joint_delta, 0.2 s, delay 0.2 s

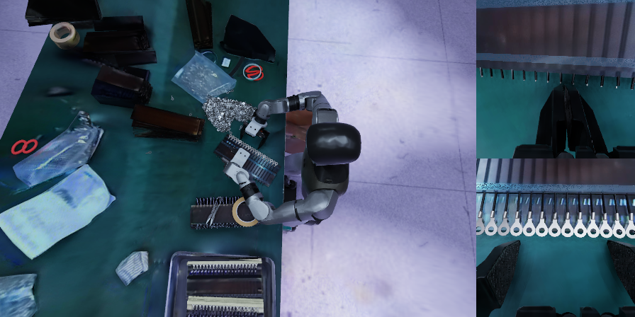R joints -7 -47 9 -10 10 27 56, 240 -150 10, 30 62 -72, 89 -45 -1, 81. L joints -71 22 -68 21 7 26 -64, 301 -29 12, 5 -30 -95, -88 44 -18, 0. Camera 243 301 1208, 3 -30 -95, -100 -10 -1

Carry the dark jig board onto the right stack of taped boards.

R496515506501502506494501 L495476497483501541497500
